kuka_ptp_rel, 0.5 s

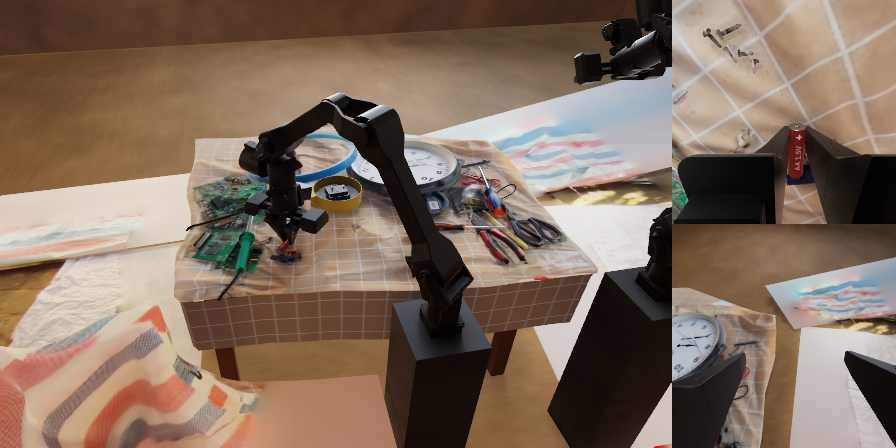R joints 0 69 75 -43 1 0, 353 -231 309, 80 -1 -60, -1 -100 1, 86. L joints 38 124 88 -55 0 78, 309 475 3, -2 -2 -100, -64 -77 3, 10. Camera -580 542 677, 80 -16 -58, -20 -98 0

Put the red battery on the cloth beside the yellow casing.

L: PTP_REL {A1 -1.45, A2 -4.38, A3 5.79, A4 -10.19, A5 0.04, A6 -1.45}
L: GRIP(3.9)
